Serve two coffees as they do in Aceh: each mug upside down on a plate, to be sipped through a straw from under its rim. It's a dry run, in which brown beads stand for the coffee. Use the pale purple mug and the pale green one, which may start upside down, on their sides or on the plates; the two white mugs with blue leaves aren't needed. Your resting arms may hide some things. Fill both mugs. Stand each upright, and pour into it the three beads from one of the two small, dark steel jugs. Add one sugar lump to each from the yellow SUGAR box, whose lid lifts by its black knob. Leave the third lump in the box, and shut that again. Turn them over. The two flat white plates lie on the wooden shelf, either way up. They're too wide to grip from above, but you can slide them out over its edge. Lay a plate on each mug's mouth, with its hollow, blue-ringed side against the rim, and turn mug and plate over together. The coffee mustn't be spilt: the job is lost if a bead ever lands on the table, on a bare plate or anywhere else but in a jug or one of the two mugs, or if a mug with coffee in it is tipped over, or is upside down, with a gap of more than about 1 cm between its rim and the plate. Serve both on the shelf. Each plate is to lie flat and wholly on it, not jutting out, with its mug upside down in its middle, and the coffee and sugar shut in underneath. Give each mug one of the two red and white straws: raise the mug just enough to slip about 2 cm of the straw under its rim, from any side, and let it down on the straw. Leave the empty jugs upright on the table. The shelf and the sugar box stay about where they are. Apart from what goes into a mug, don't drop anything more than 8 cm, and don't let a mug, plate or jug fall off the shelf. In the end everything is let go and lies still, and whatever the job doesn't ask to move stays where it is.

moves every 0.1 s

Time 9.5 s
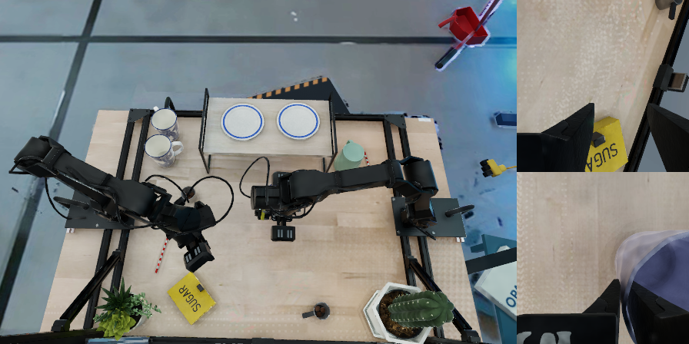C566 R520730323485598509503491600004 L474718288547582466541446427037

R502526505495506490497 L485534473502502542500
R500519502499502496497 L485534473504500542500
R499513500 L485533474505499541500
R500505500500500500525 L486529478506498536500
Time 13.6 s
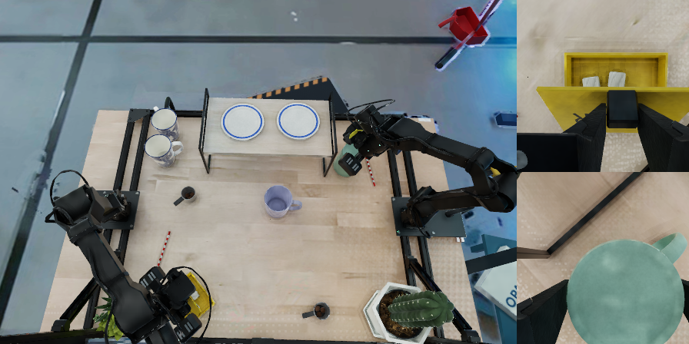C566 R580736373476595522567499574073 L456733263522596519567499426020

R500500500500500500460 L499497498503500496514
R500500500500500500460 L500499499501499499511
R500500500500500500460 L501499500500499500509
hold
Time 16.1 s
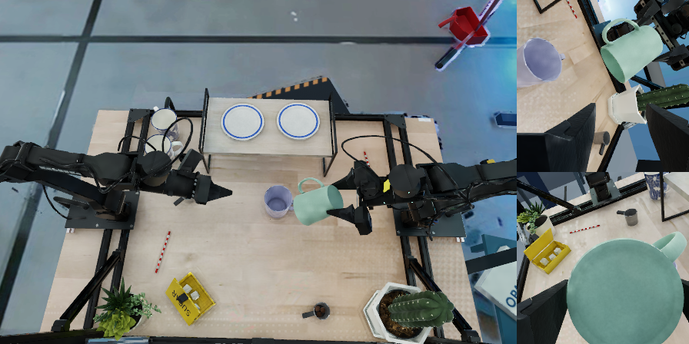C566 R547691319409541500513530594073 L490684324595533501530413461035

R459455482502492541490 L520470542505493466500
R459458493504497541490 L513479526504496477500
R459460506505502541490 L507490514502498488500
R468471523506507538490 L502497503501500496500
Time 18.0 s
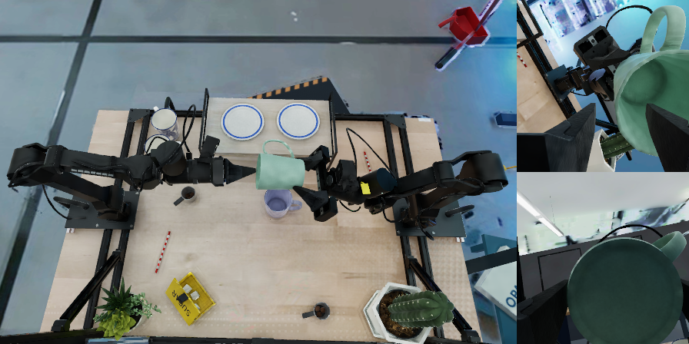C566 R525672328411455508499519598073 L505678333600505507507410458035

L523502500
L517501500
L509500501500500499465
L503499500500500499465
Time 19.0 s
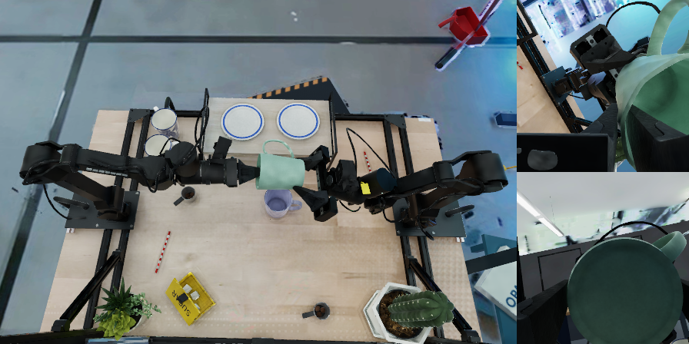C566 R525672328411455508499519598073 L511679333600504507507410458005

R500500500500500500514
R500500500500500500508
R500500500500500500507
hold
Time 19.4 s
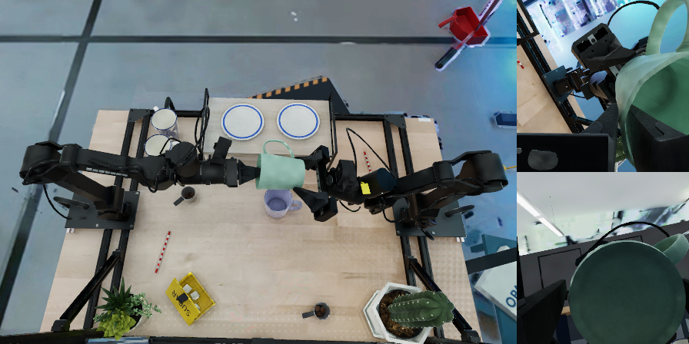C566 R525672328411455508499519598079 L511679333600505507507410458005

hold
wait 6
L496505496501501504496
L491510493503502508496
L493525483508506520496
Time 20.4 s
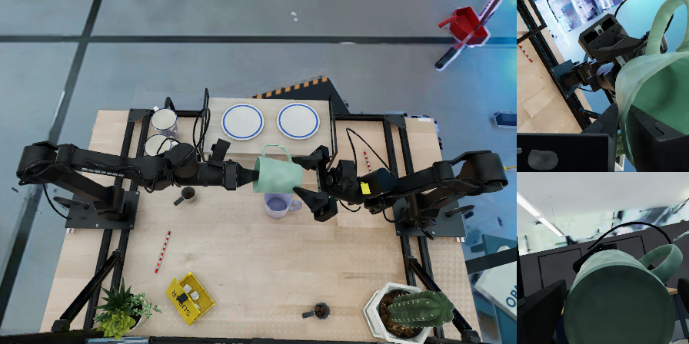C566 R525672328411455508499519598079 L510681332599510506511411456005

L498537474512509529496
L501543469514512533496
L502548469514514535496
L501546469515516534496
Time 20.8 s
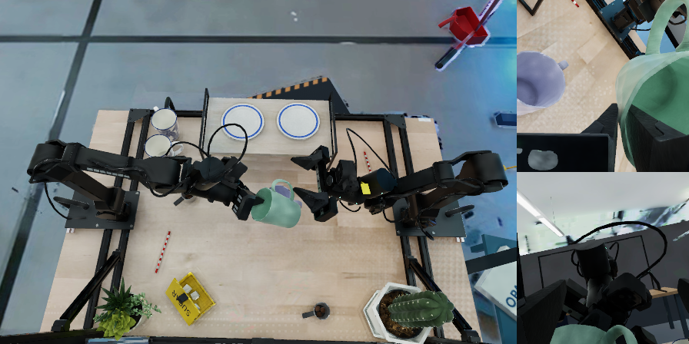C566 R525672328411455508499519598079 L509698321586551496538432438005

L500546469515517534496
L500546469514518534496
L500545469513519533496
L499545469513520533496
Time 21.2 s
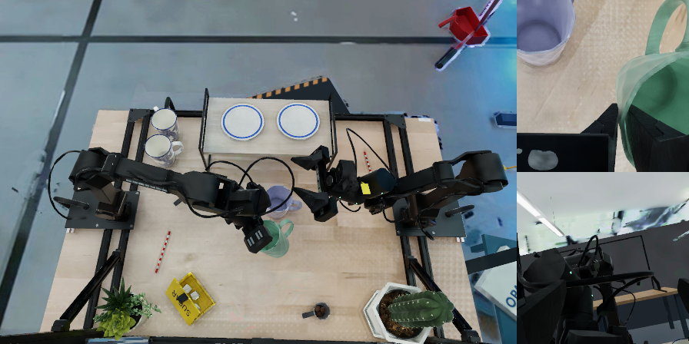C566 R525672328411455508499519598079 L508717308551586492544467416005

L499544470512520532496
L499538478509516525496
L500533484506511517496
L501524492503505508496
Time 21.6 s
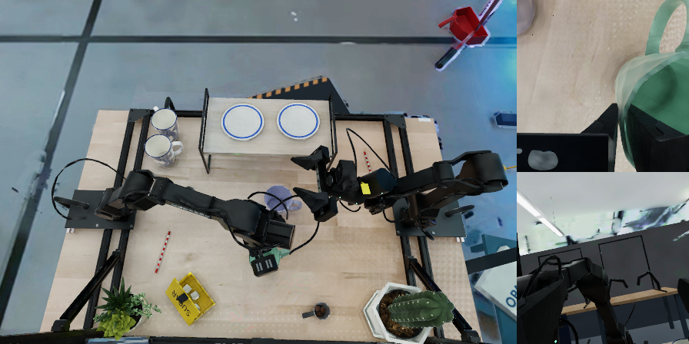C566 R525672328411455508499519598079 L508733299515599496530491405005

L501518498
L500509500
L500504501
L500501500500500500524
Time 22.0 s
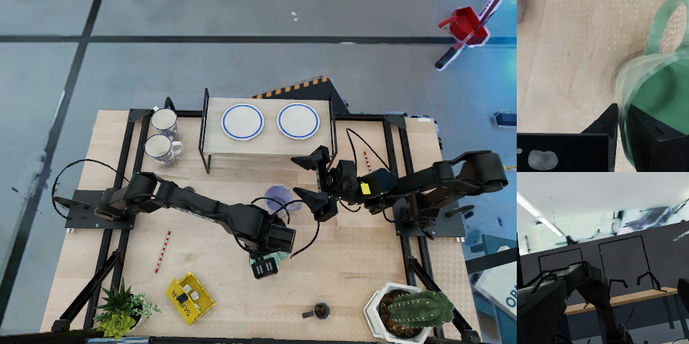C566 R525672328411455508499519598079 L507738298513599497529493405007

L500500500500500500524
L500500500500500500518
hold
hold
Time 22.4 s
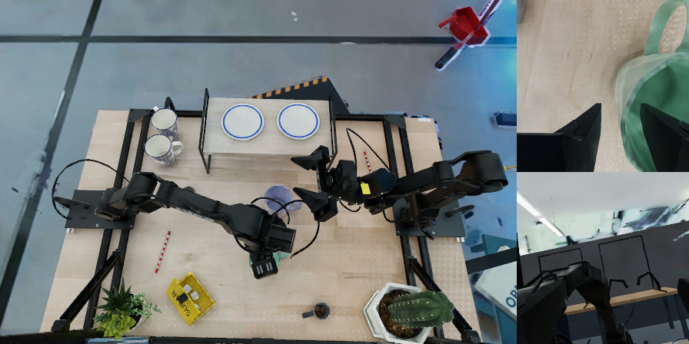C566 R525672328411455508499519598079 L507738298513599497529493405027

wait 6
R515506497501499498500 L496482502501499500500
R529512494503498496500 L492464505501498499500
R528526479510495486485 L475468516505492497537
R519536466516491477485 L460484525509486496537
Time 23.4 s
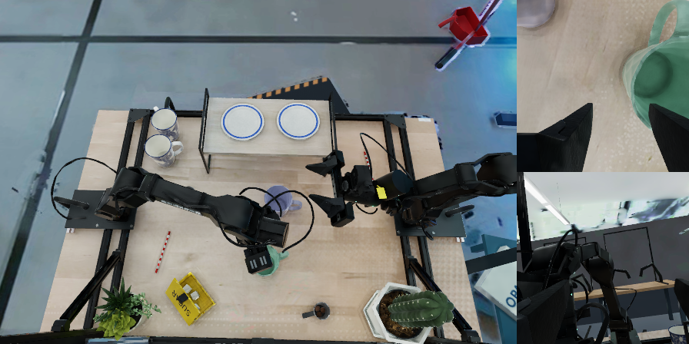C566 R535678323406465500496510599070 L501727302516599502535496407048

R513545457521486472490 L449501531511482495524
R511550455522484470500 L445509534511482493506
R512548453522481472500 L443514535511482492500
R512548453522479473500 L443516535511482491500
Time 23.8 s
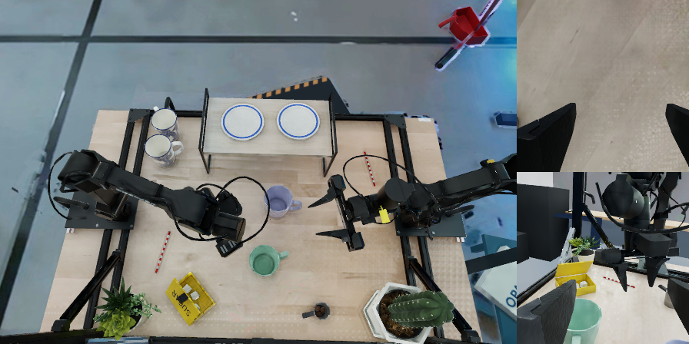C566 R540698305404510472471487595064 L479730316523595523557506418063

R512548453522476475500 L444516534510483489500
R513547453521474476500 L444517534510484488500
R514548453519473476500 L444517534509485487500
R514549453518472476500 L444517534509486487500
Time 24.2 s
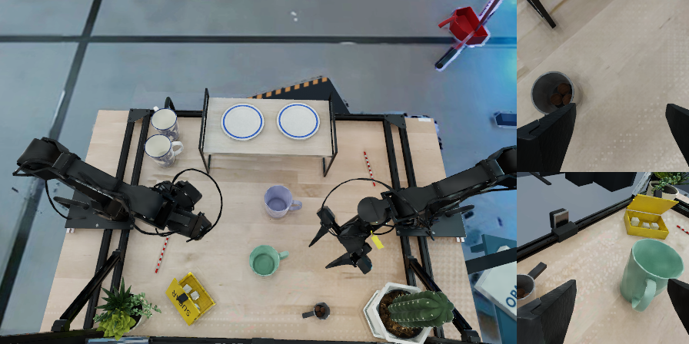C566 R545714288426546452438479575064 L459735328531587539573505431063

R514549453516470477500 L454514528507489488500
R515549452515469477500 L463511522506492490500
R514543457512473480500 L481506512503496494500
R512537464510477483500 L493502505
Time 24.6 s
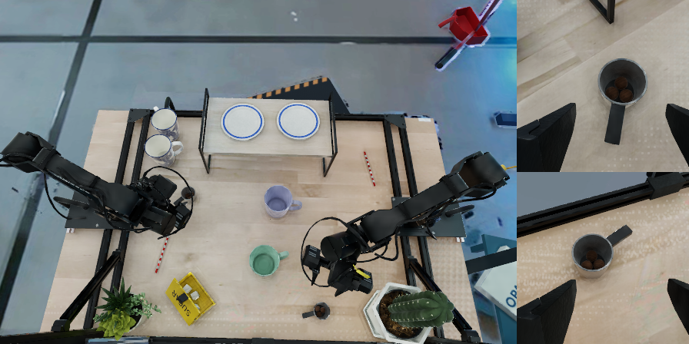C566 R551735268472576442407494536064 L444739337537578550581500441063

R507522479505486489500
R503509491502493495500
R500503498
hold
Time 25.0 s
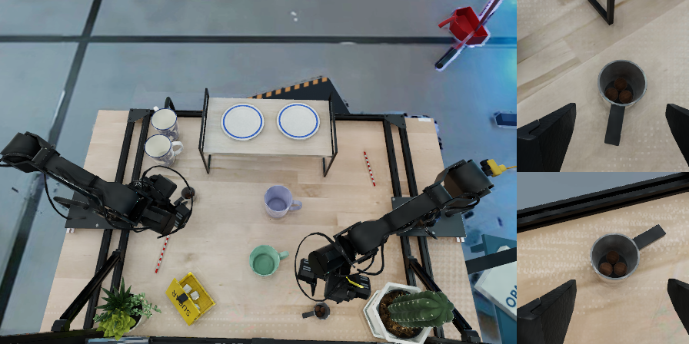C566 R552739264484580442404499527064 L444739337537578550581499441063

hold
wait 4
R499509491500499500500 L507509505500498500500
R498517482499497501500 L513518509500496500500
R497521480500497501500 L513521511500497500500
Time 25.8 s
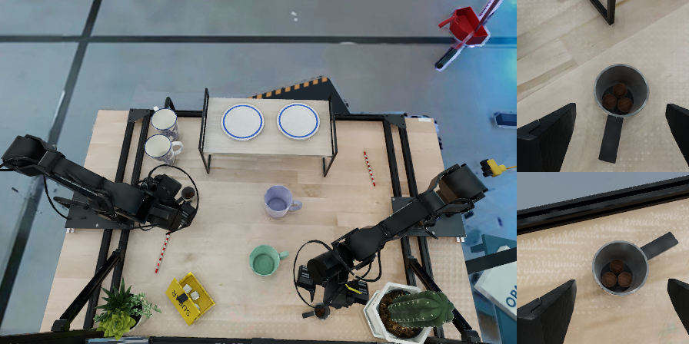C566 R552743261485580441403499524064 L446742339536578551582500443063

R496520484 L510520512
R497516488 L508518512
R498513490 L507516510
R498507494 L504510505
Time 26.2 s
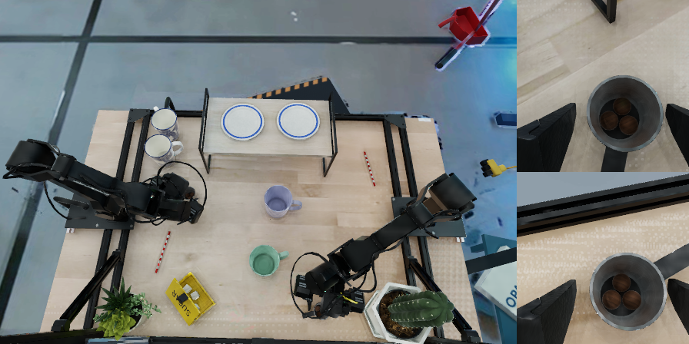C566 R551749256485580442403499523064 L449750343535578551583500444063

R499502498 L502505503
R499500500499500500460 L500501501500500500460
R500500500499500500460 L500500500500499499460
R501501500500500500460 L500500500500500499460
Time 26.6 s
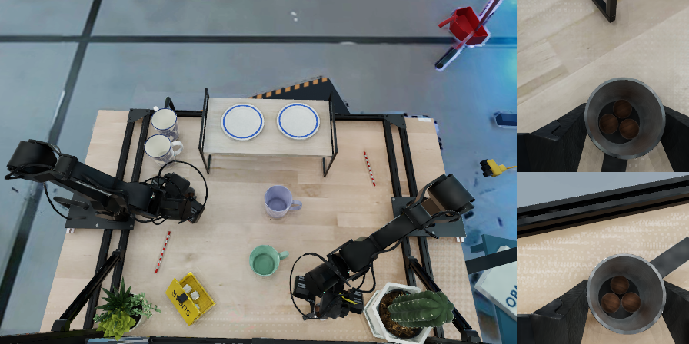C566 R550750255485579441403498523045 L450751344536578551583499444044

R501501500501500499460 L500501500500500500460
R501500501500500499460 L499501500500500500460
R500500501500500500460 L500500500500500500460
hold
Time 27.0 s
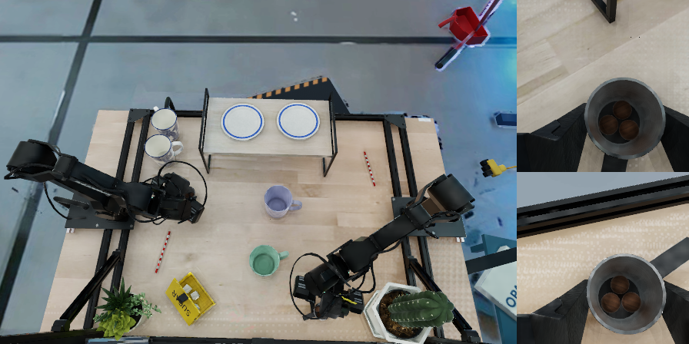C566 R551750255485579441403499523045 L450751344536578551583499444044

hold
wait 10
L503487499498499500490
L506475498496497499490
L523467495487492495490
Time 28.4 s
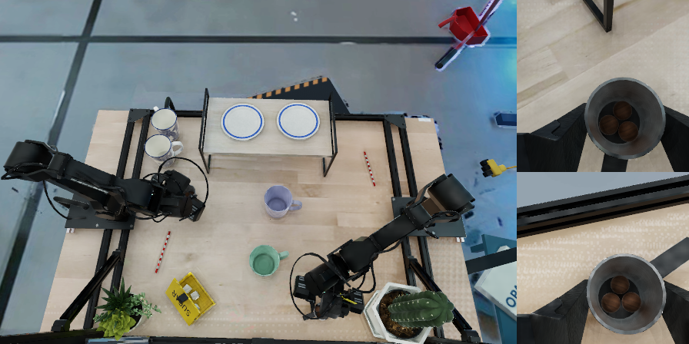C566 R551750255485579441403499523045 L452745343534580549584496447044

L537465491479488492490
L551464488473487489490
L555467486471487488490
L558469485470488488490
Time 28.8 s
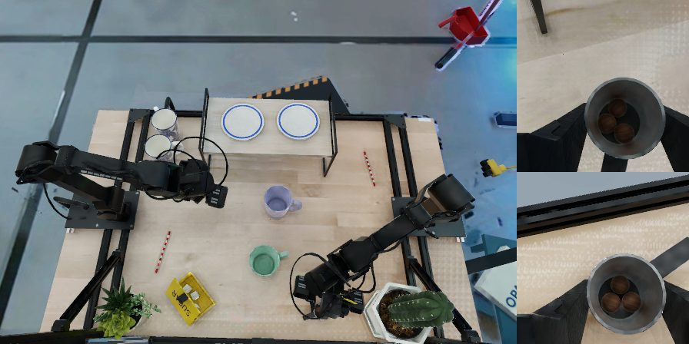C566 R551750255485579441403499523045 L472732338540589524590468470044

L560470485469490489490
L562474484470492490490
L563476484471494490490
L563481484478496492490
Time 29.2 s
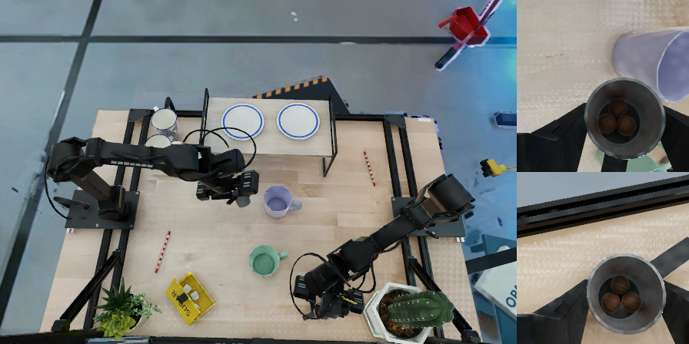C566 R551750255485579441403499523045 L497723332550586494586450498044

L564484485485498494490
L563489485493499497490
L561493486
L543497490
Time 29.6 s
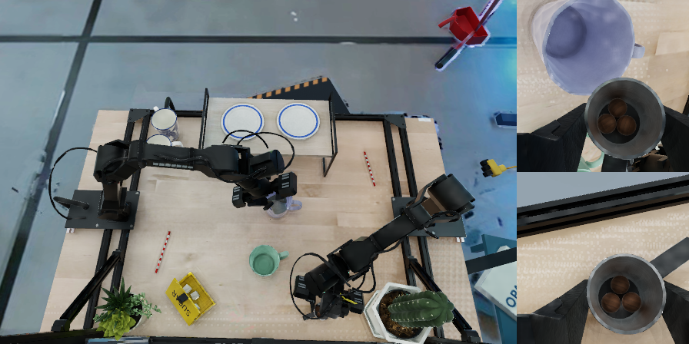C566 R551750255485579441403499523045 L520720326553584486585447505044

L526498495
L511499498
L504499500
hold
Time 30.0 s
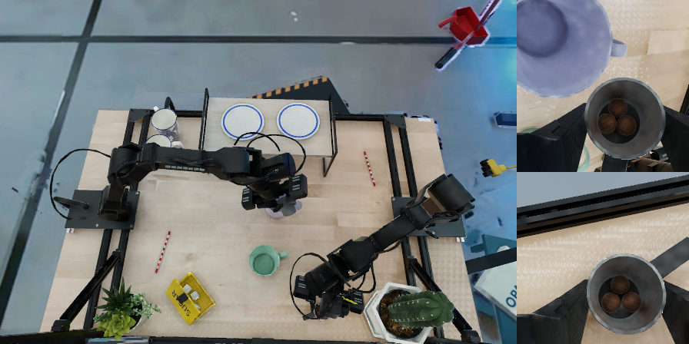C566 R551750255485579441403499523045 L526720325553584487585447505044

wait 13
R497486502501500502490 L500502501489501494490
R496472503502498503490 L500504502479502488490
R483459512506494512490 L499505503473502485490
R472454520509490519490 L499503503473501485490
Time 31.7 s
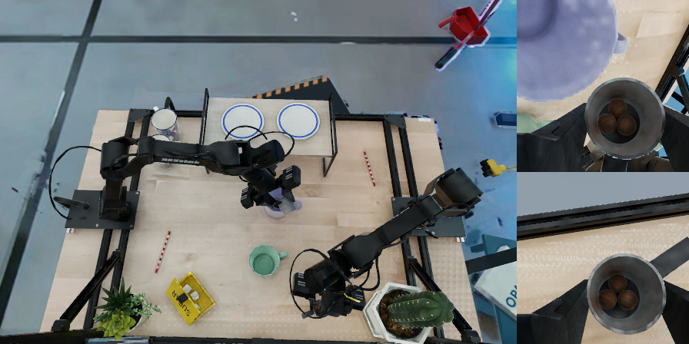C566 R547739258481581445402488517045 L526722326565568465576438521044

R463453527513487523490 L498501502472501485490
R459454530516486524490 L497499503472502485490
R455459533518485524490 L496499504474502486490
R452463535519486523490 L496499505475501486490
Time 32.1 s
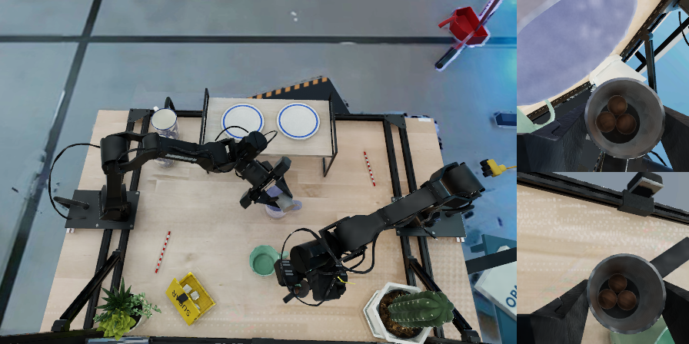C566 R530722271465583458410457491045 L526722327576535445562437546044

R449473537521486520490 L498500503482501490490
R447481539523486518490 L498499502489501494490
R448492538523486516490 L499499500496501497490
R449501537523487514490 L499501500
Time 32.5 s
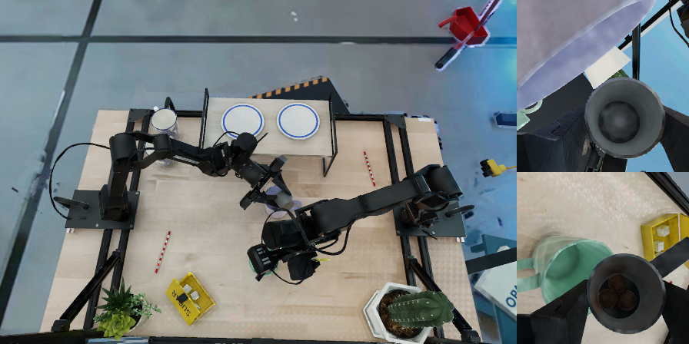C566 R509717286452584475427446458045 L525721328578521441558439555044

R463505526517491509490
R477504516510494506490
R490500506504497503490
R496499502
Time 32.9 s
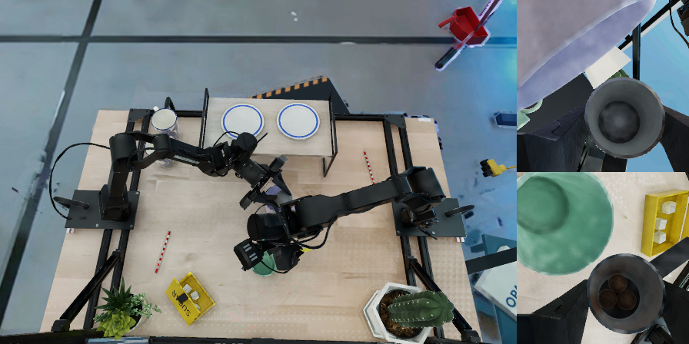C566 R501719292449584482434448446045 L525721328578521441558439555044

R499498499
R499498499
R499497500
R499498500
R499498500
hold
R499498500
hold
R499498500
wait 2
R500500499505500512490 L502501497516499509490
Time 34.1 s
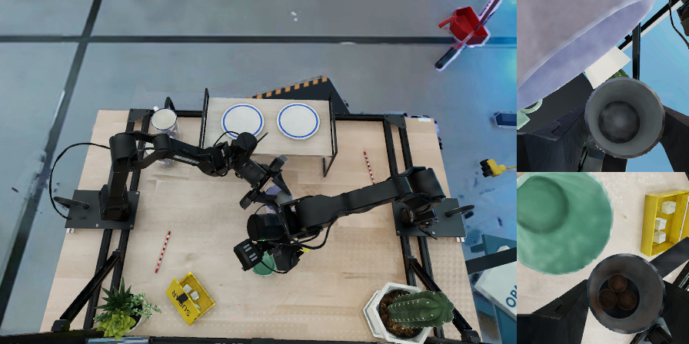C566 R501719292447583483435447445045 L526721328578523442558438553045

R500502498510501523490 L504501494532498518490
R501503498513501529490 L491501493534498519490
R502501499513501529490 L478502496527499515490
R504500499513501528490 L458503502514499508490
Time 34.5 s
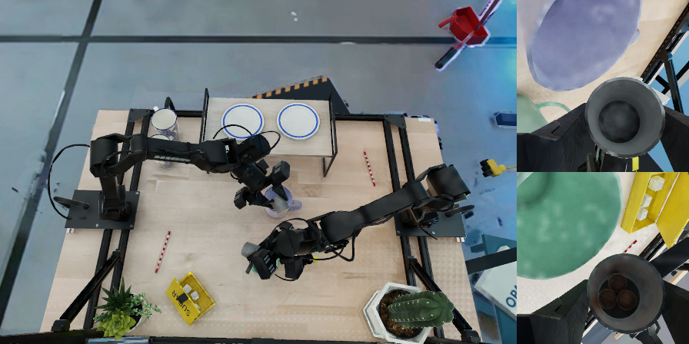C566 R502721291423563493454438436045 L522722326569559458572437529045

R504498498513501529490 L442508505506499504490
R504497498513501528490 L436513508508496508490
R505497499513501527490 L436517510515493514490
R504498499509501519490 L435522514525492522490
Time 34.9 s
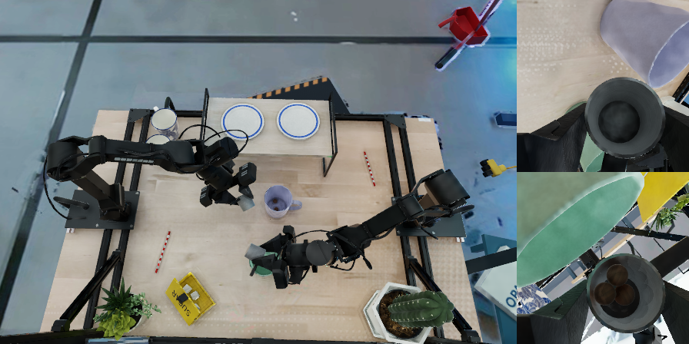C566 R504720290404527503481439423045 L494727330560576475580445522045

R503499499505501511490 L435526517531491528490
R500497499501500505490 L437526518536495528490
L439527519538500526490
L442527519539505523490
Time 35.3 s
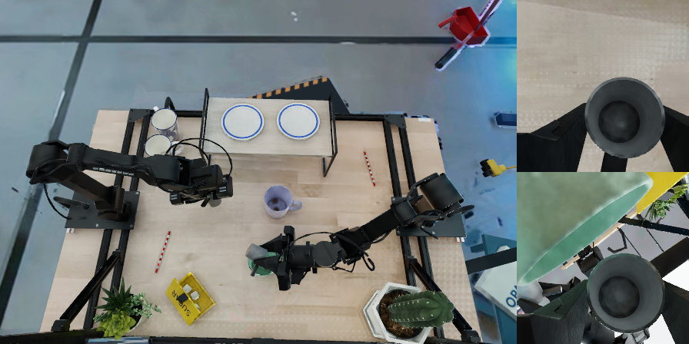C566 R504720290402520504484440422045 L468736337528594520596471502045

L444526519539510521490
L453525517535512517490
L461524515531512513490
L478522508518508507490
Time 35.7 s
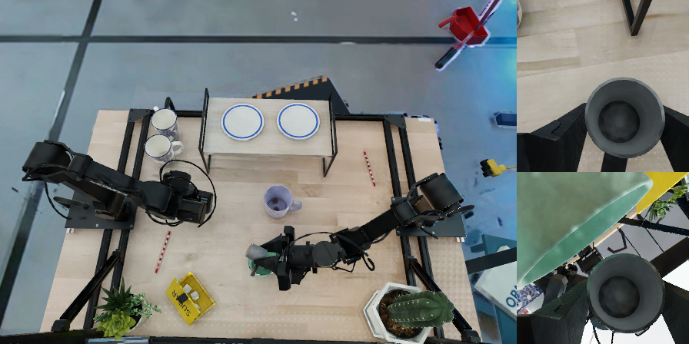C566 R504720290402520504484440422045 L451745344516580557597496477045

L491521504508504503490
L498514501
L499509500
L500504500501500500516
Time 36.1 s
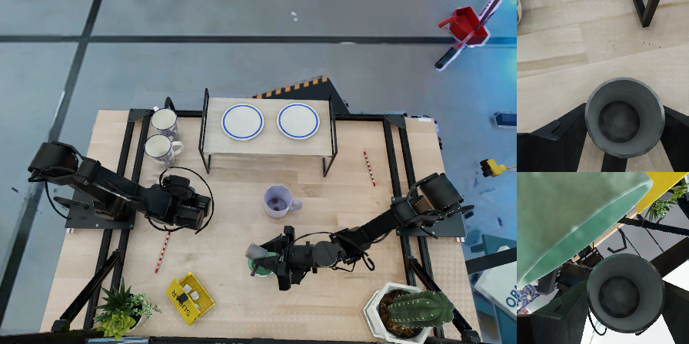C566 R504720290402520504484440422045 L449750344517578560597499475045

L499502501501500501516
L501500500500500500514
hold
hold
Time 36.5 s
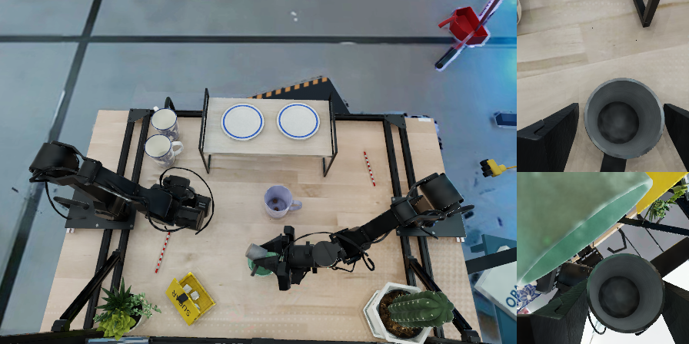C566 R504720290402520504484440422045 L449750344517578560597499475059

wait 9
R497500501492500484490 L497486487499501501500
R493500503484499467490 L494472475498501502500
R503497497477499462490 L496471459491507508468
R515496488474499465490 L499477450485512513468
